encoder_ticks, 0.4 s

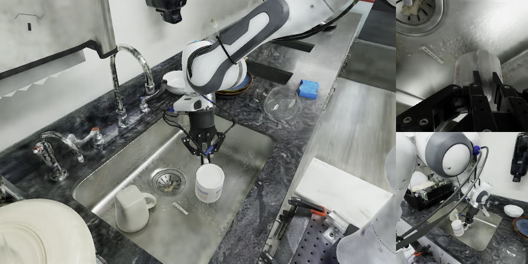R joints -48 35 43 -120 -10 123 -135, 470 4 -22, -37 28 -88, -69 -72 6, 16. Camera 194 451 545, 43 -62 -65, -80 -60 5
1503,2444,2534,679,1932,3442,507,16

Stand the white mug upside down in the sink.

1536,2610,2492,831,1938,3349,458,0
